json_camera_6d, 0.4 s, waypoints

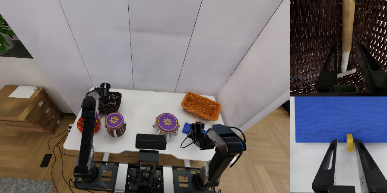R 357 273 924, 25 8 96, 90 36 -26, 28. L -329 52 1109, -14 34 93, -3 -94 34, 30. Camera 928, 2 -65 -76
{"right": {"position": [0.357, 0.273, 0.924], "rotation": [0.366, -0.930, -0.017, 0.896, 0.358, -0.263], "gripper": 0.028}, "left": {"position": [-0.329, 0.052, 1.109], "rotation": [-0.990, -0.021, -0.138, -0.027, -0.941, 0.337], "gripper": 0.030}}

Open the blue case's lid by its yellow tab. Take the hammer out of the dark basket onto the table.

{"right": {"position": [0.361, 0.275, 0.930], "rotation": [0.367, -0.930, -0.010, 0.895, 0.356, -0.270], "gripper": 0.005}, "left": {"position": [-0.329, 0.056, 1.117], "rotation": [-0.990, -0.029, -0.138, -0.019, -0.942, 0.336], "gripper": 0.000}}
